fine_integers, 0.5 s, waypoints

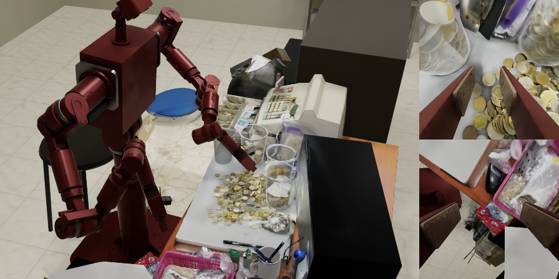R 330 -414 152, 23 1 -97, 62 -78 14, 74. L 488 112 36, 39 44 -81, 74 -68 -1, 28. Camera 880 -1475 1280, -28 78 -56, 94 34 0
33027,-41438,15178,28765,10255,3385,7400,48787,11201,3618,-25361,-11063,-8102,2833

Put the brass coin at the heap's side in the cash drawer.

33041,-41462,15196,28768,10240,3393,7400,48932,11383,2474,-25233,-11205,-8208,2359
